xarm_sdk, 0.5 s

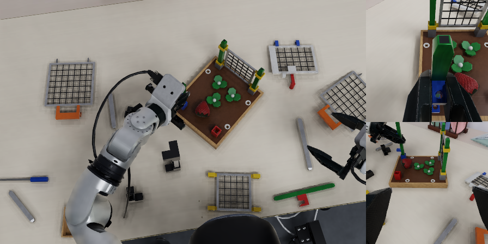R 266 -234 175, 67 68 -29, 71 -70 0, 83. L 403 32 96, 60 -61 -51, -71 -70 0, 10. Camera 81 62 938, 29 -2 -96, -8 -100 0
right.set_servo_cartesian([265.8, -234.1, 174.9, 179.8, -73.1, 45.4])
right.set_gripper_position(845)
left.set_servo_cartesian([403.0, 32.3, 95.8, 179.6, -59.1, -45.1])
left.set_gripper_position(101)

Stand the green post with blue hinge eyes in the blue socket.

right.set_gripper_position(850)
left.set_servo_cartesian([402.7, 30.9, 81.5, 179.7, -58.9, -45.2])
left.set_gripper_position(0)
